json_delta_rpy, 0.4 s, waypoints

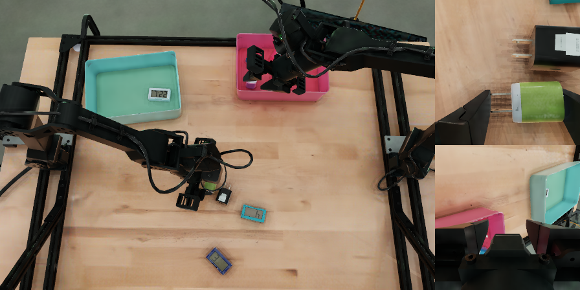R 173 -61 136, 3 62 -79, 4 78 62, 53. L -54 45 18, -12 -48 -87, -97 24 0, 51. Camera -224 27 899, 29 0 -96, 2 -100 0

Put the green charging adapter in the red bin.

{"right": {"position": {"x": -69.7, "y": 36.1, "z": 19.8}, "rotation": {"roll": 15.7, "pitch": -1.2, "yaw": 1.9}, "grip": 0.68}, "left": {"position": {"x": 51.6, "y": -7.6, "z": 61.0}, "rotation": {"roll": -10.4, "pitch": 1.5, "yaw": 4.2}, "grip": 0.13}}
